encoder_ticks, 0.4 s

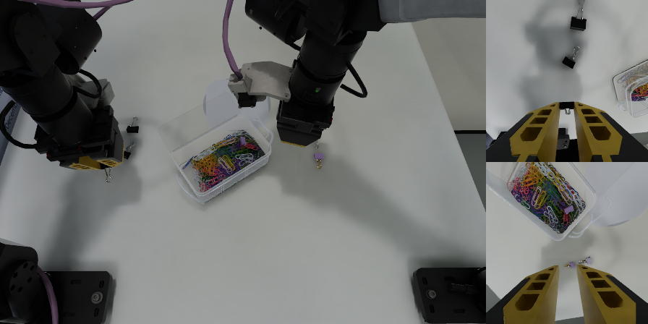R joints 47 102 75 -57 -3 -31, 226 -49 93, 2 11 -99, 98 -20 0, 23. L joints -16 79 44 -56 6 -22, 189 236 63, -4 -11 -99, 12 -99 10, 18. Camera -60 30 513, 48 -1 -88, -1 -100 0
2588,3214,2904,1398,2009,1695,23,1868,2943,2549,1413,2121,1793,18

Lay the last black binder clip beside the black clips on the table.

2658,3338,3029,1434,2041,1285,24,1870,3010,2473,1589,2134,1870,13
